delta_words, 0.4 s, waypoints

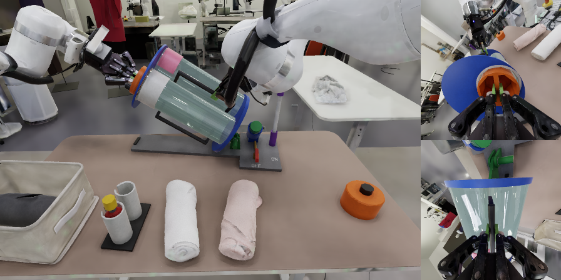R 14 310 714, -52 71 47, -33 35 -88, 15. L -235 267 736, 85 52 -10, -38 49 -78, 11. Camera 568, -1 57 82, 100 2 0

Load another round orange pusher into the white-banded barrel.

R right 0 tipaway 0 close 15 L right 8 down 6 near 2 tipaway 0 close 10
